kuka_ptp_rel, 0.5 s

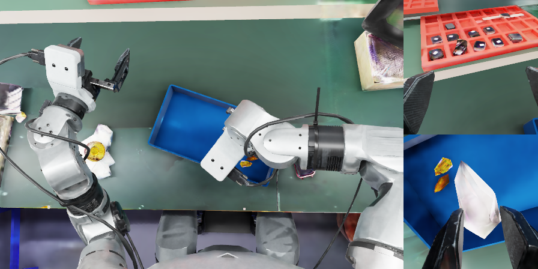R joints -75 -36 80 -16 -12 34 76, 238 -31 57, 3 2 -100, 63 77 3, 31. L joints -27 21 25 -27 4 65 -44, 372 209 169, 92 -27 -30, -28 -96 2, 82. Camera 148 7 700, 14 6 -99, 1 -100 -6

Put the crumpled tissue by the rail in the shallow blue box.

R: PTP_REL {A1 0.75, A2 1.55, A3 3.78, A4 3.36, A5 0.89, A6 -0.98, A7 -4.81}
R: GRIP(54.3)
